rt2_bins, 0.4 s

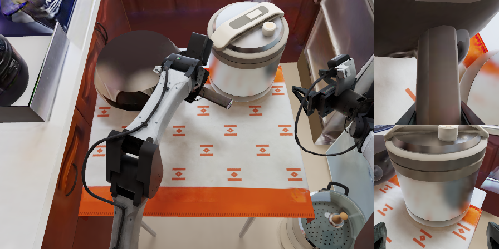R 457 -243 241, 79 54 -30, 56 -83 -1, 89. L 526 69 142, 48 5 -87, 76 -53 38, 31. Camera -1 19 852, 49 7 -87, 2 -100 -7

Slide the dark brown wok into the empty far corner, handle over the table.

0 128 128 128 128 128 128 26 128 124 128 125 127 126 51
